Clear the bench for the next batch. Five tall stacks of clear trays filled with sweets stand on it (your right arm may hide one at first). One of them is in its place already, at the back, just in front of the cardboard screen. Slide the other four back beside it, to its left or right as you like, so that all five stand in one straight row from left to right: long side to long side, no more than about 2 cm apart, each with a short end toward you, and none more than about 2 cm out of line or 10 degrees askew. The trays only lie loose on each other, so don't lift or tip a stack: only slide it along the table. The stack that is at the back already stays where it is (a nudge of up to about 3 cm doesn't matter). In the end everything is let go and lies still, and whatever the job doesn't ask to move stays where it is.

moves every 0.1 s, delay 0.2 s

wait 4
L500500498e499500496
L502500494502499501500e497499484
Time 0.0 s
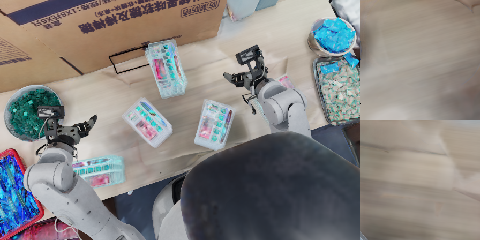C579 R551703340465558573590500544121e597700226 L411702296497560580600498505121e458695190

L505499489504499502500e495496467
L511501484504500503500e492492453
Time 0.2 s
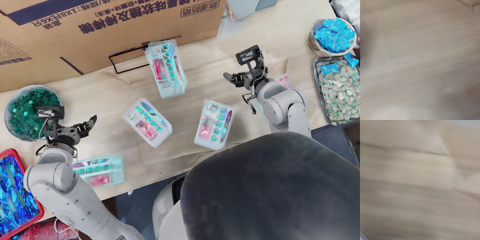C579 R551703340465558573590500544121e597700226 L411702295496559581600498506121e457695188

L518501481505501503500e490486444
L526501479506503502500e489479440
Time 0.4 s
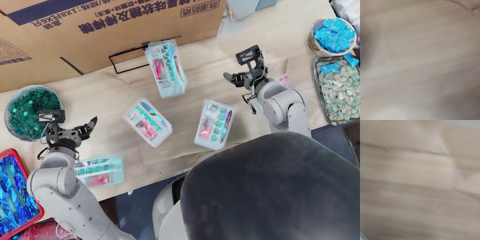C579 R551703340465558573590500544121e597700226 L412701293495556583600499507121e456694181

L533501478505504501500e488472440
L538500478505504500500e487467444
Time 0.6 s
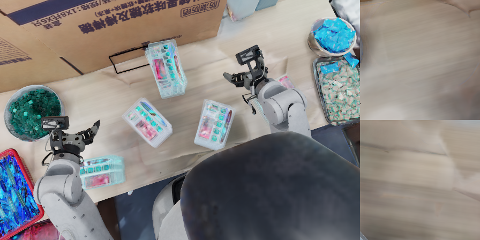C579 R551703340465558573590500544121e597700226 L416700290494551586600501507121e454691170

L541498479505505499500e488465451
L539499480504505498500e490467461
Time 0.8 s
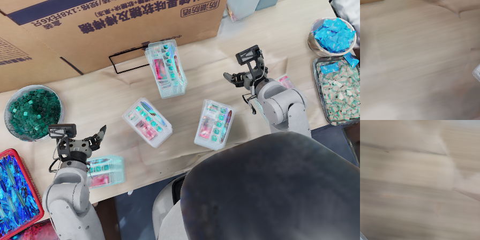C579 R551703340465558573590500544121e597700226 L422699286495547588600501505121e451685158

L531499484503504498500e492473472
L520501490501503498500e494483484
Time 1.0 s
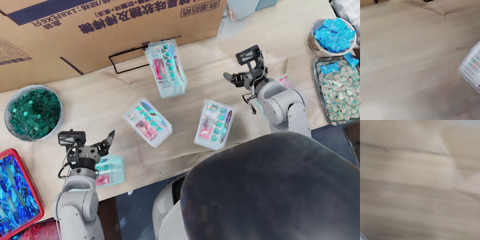C579 R551703340465558573590500544121e597700226 L428699283497543590600501503121e449680151

L509501495e497493494
L503500499
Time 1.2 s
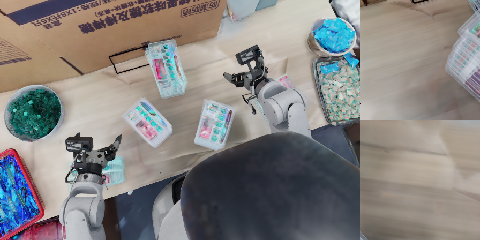C579 R551703340465558573590500544121e597700226 L434698280500541591600499500121e448675145

hold
hold
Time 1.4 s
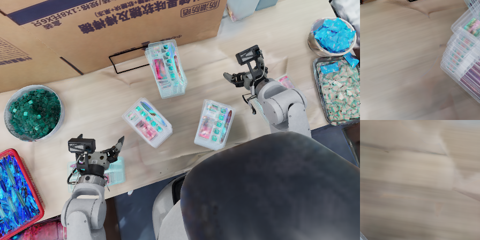C579 R551703340465558573590500544121e597700226 L436698279502541591600498499121e447673143

hold
R502498495502500501500 L507500497
R504497490504499503500 L514500493502501500500
R507496476507499506500 L530504485503502500487
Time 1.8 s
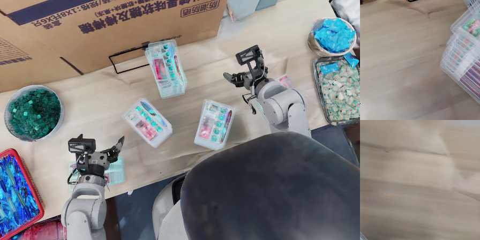C579 R551703340464557574590500544121e598699226 L437698279502541591600498499121e447673143

R510494466510499508500 L542509479503503500487
R510497453508498509493 L551516476503504499480
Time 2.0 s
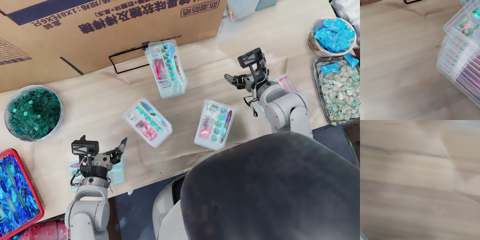C579 R551702339463555575590500544121e599699223 L439698278502539592600499498121e449672142

R509499446506498510493 L553522476503503498487
R506501441504498511489 L553531477502503498483
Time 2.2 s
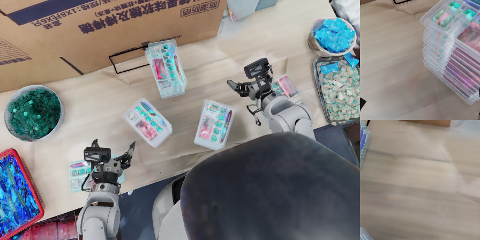C579 R553699330458543580589502546120e602695208 L449699273504536593600500495107e455668136

R504504440502499511493 L551537479502502498489
R501510440501498512489 L547544483501501498485
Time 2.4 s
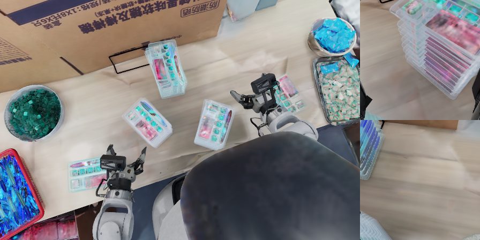C579 R554697320453535581587507548114e604688193 L459703269507533594600500493096e460664132

R501511463499499506493 L528529490499501498490
R502509486497500501495 L510511497499501499494
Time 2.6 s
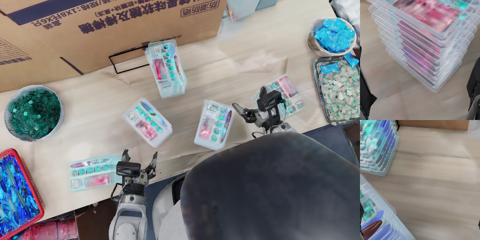C579 R554697309448527581586513550108e604679181 L469711265508531595600500492087e463663131

hold
hold
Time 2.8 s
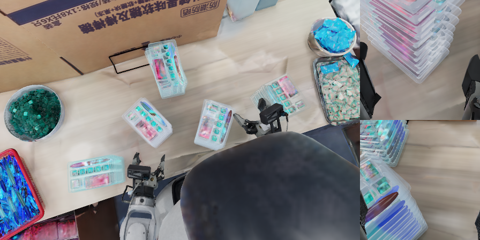C579 R554699302447527581585516551103e604672174 L474716263509532594600498491080e465663131

hold
hold
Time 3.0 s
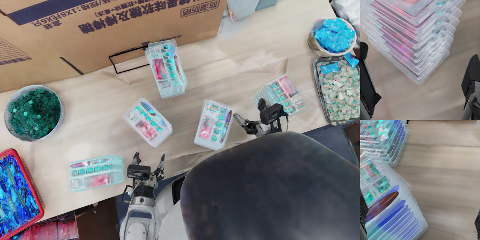C579 R554699302447527580585516550102e604672174 L474716263509531595600498491080e465663131

R501501492501500502500 L503504499
R501501484502500503500 L505508499
R501509467500499506493 L509516499
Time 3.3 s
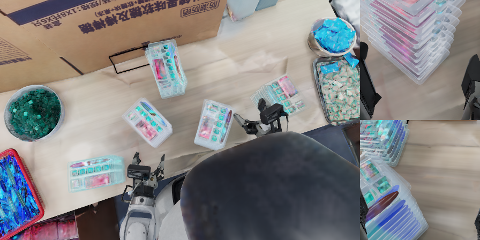C579 R554699302447527580585516550102e604672174 L474716263509531595600498491080e465663131

R499513453499498509493 L512522499
R495524444495498510489 L517530498499499500493
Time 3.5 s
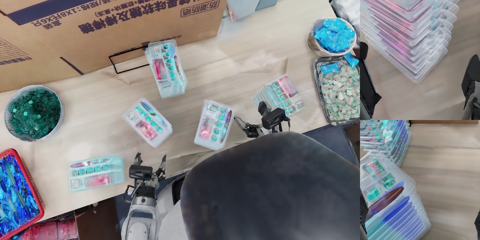C579 R554698298445522581584518551101e604666170 L475718263509531595600499491080e466664132

R490529442492497511492 L520535499499499500493
R484533446489495510489 L522538501499499499494
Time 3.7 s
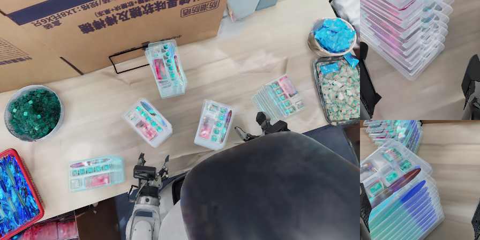C579 R553701288443518580581524553095e604658166 L478723263509531595600499491078e467666133

R480536450488494509492 L520538503
R474538457487493508489 L516533504
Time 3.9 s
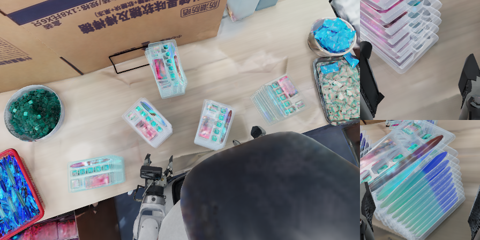C579 R551706277439517577578534553088e605652163 L482730262508532594600499492073e469669135

R470540462486492507493 L513528504
R466541472487492506492 L508519504499499500500
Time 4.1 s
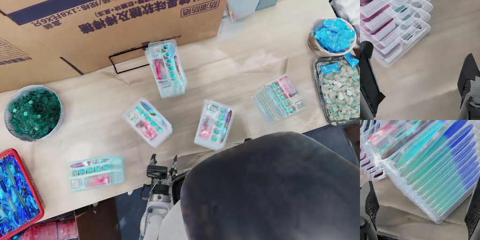C579 R546713268435520573573543553081e605650163 L486738263508532594600499492072e472672138

R463543478487492505495 L505513503
R462540489489493503495 L502506502
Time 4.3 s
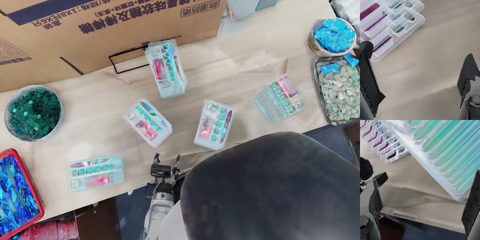C579 R540722260430524567568551553076e605652164 L488743263508532594600498492072e473675140

R463538497491494501500 L501502501
R473527503495497500500
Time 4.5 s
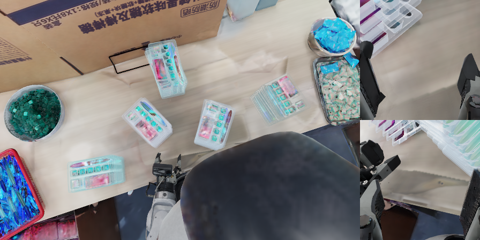C579 R534729257426527562564557552073e605656165 L489745264507533594600498493072e474676141

R481517505497498500500
R490508503
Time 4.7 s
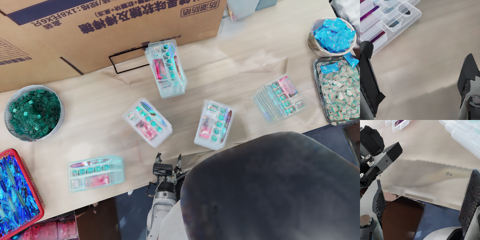C579 R526738255423531556561561550071e602663168 L489745264507533594600498493072e474676142

R496502502
hold
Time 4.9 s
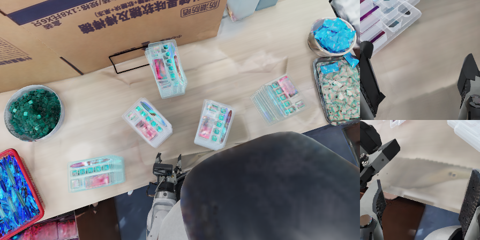C579 R523741256423533554561562550071e600666169 L489745264507533594600498493072e474676142

hold
hold
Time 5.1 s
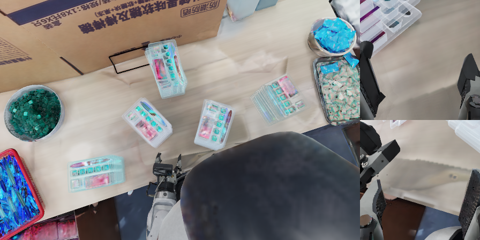C579 R523741256422533554561562550071e600667169 L489745264507533594600498493072e474676142

hold
R500500508 L498499506
R500499515500501500500 L496499511
R501498520 L494497515
R501496520501502500500 L493498516
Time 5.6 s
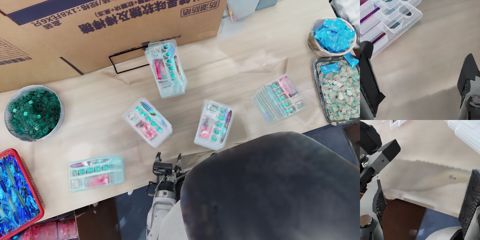C579 R522741258422533554561562549071e600668170 L489745265507533594600499493072e474677143

R505497519501504500500 L491498514500499500500
R507498516500505500500 L489499510500498500500
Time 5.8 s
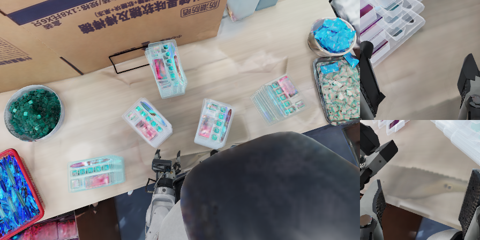C579 R522741261423533555561562549071e599670171 L488745268507533594600499493072e474678144

R511499517500506500500 L485500509500497500500
R513499521501507500500 L481500510500496500500
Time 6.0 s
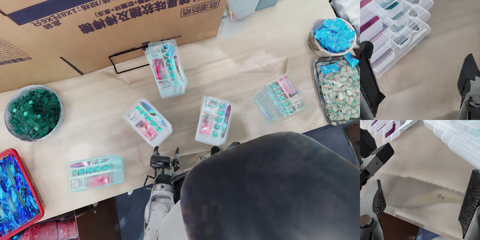C579 R523741265425533557562562547071e598671171 L486745271506533594600499494072e473679145

R515499526501509500500 L477500513500495500500
R515499529501510500500 L474500516500495500500
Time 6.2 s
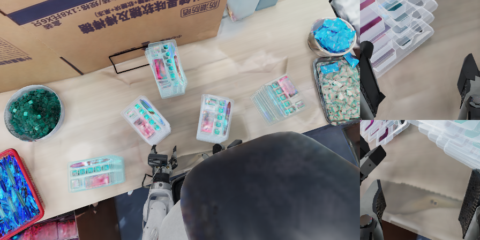C579 R525741267426533559564563545071e597671171 L484744272505533594600499495072e473680146

R513499530500510500500 L473500519501495500500
R512499531500510500500 L474500520501495500500
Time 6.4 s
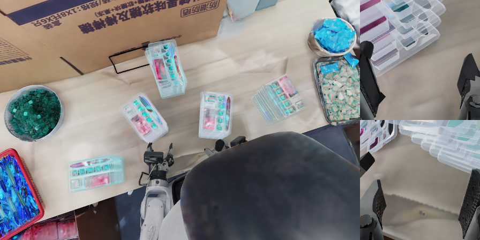C579 R528740272430533563566562541071e596672172 L480745275502533594600499498072e473681148

R510499532501510500500 L477500521500494500500
R509499532501510500500 L478500523500494500500
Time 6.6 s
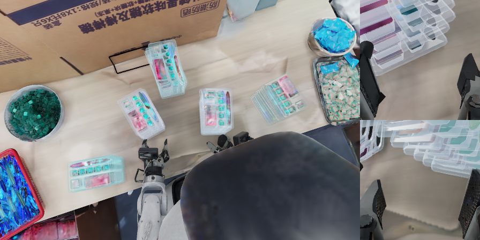C579 R531741277435533568569562536070e594674173 L475744278499533594600499502072e473683150

R507499532500510500500 L479500525500495500500
R505499532500510500500e494514512 L479500525500495500500
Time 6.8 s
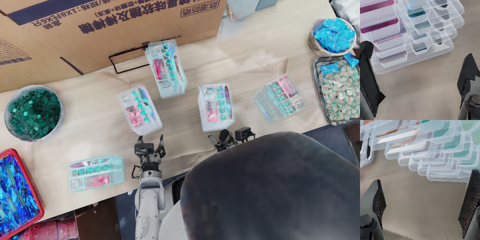C579 R533741285441533574572562530070e590676174 L470745284494533594600499507072e473686154

R501498526501506501500e501514514 L485499521501496500500
R496497520 L492499516
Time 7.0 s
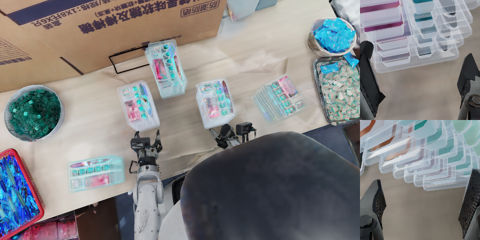C579 R535741292447533578575562524070e588679176 L466745289491533594600499510072e473688158

R497499511 L497500508
R499499505 L498500503
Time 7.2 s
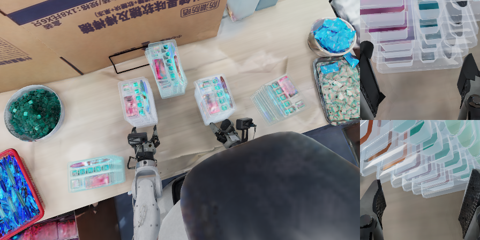C579 R535740296449533580575562522070e588681179 L463744293489533594599499512072e473689161

hold
hold
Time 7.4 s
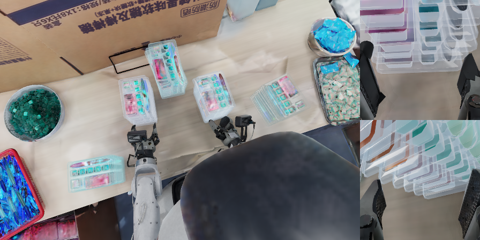C579 R534740298449532580575562523070e587682180 L463744294489532594599499512072e473690162

hold
hold
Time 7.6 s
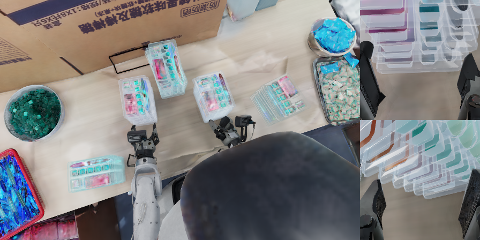C579 R534740298449532580575562523070e587682180 L463744294489532594599499512072e473690163

hold
R499501507501500496500 L499500504
R497502513503499493500 L497500508500501499500
R492501524505498489495 L496499516500503499500
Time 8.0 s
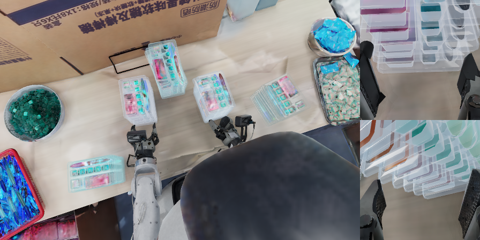C579 R534740299450533580576561523070e587683181 L463744294489533594599499513072e473690163

R490502531507498486495 L494499521500503500500
R487499536508499487494e498521530 L494498525
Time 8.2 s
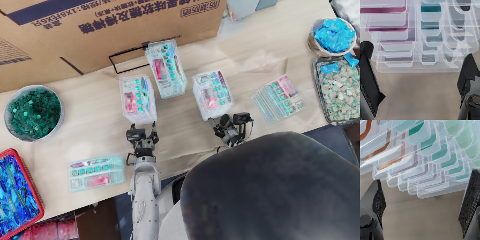C579 R534741301451534580578558524070e587684182 L463745296489533594599498512072e473691164

R485500537507499489500e497520532 L496499526
R483499538506499490500 L499499525500497500500
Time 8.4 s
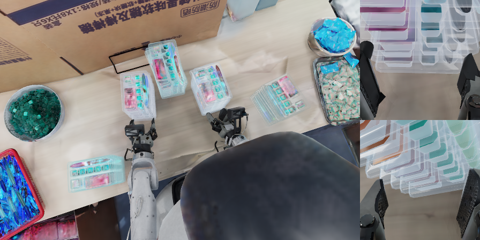C579 R532742308454536582585546527066e586688188 L461745301492533594600498510072e471692168

R483499539505500491500 L501499524500495500500
R483498539504501494500 L503498523501494501500
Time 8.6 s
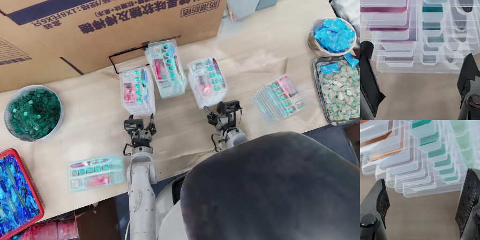C579 R531743314456536583587539529064e586691192 L460745304492533594600498510072e471693171

R482498540503501496500 L503498521501493501500
R485498533502501498500 L504498516500495500500
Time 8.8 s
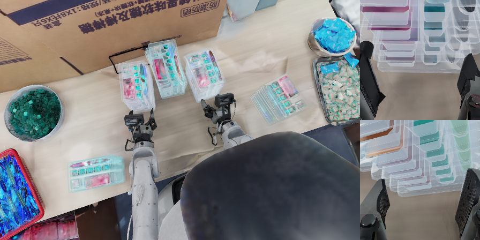C579 R527743323460536584590531530064e582695201 L460745310486533593599498515072e473695177

R488497525 L503499512500496500500
R493498512 L501499506
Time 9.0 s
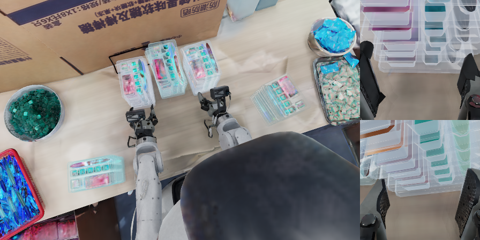C579 R525743331462536585591528530064e579697207 L460745314482533593598498520072e475695181

R498499505e502502506 L502499502
R499500500e504501502
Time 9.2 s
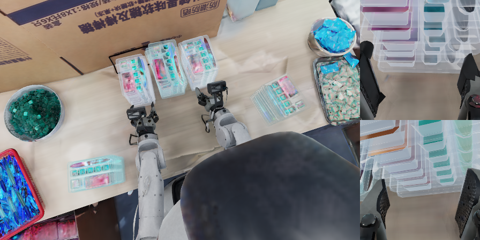C579 R523743335462535585591528530064e578698211 L461745316479533592597498522072e476695183

hold
hold
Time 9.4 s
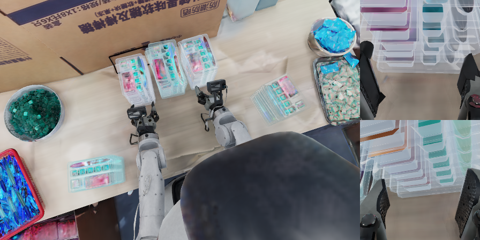C579 R522743336462535585592528529064e578699212 L461745316479533592597498523072e477695183

hold
hold
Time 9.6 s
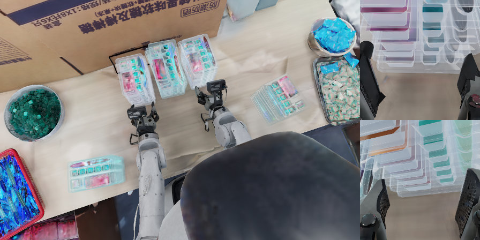C579 R522743335462536585592528529064e578699212 L461745316479533592597498523072e477695183

hold
R503500492 L501500494
R506500484501500499500 L503500488
R517502468500498498500 L505501474
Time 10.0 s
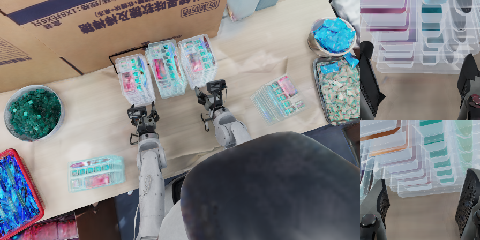C579 R522742335462535586591528529064e579699211 L461744316479533592597499523072e477695183

R525502456500497497500 L506501464
R537503449501495495500 L506503451499501500494
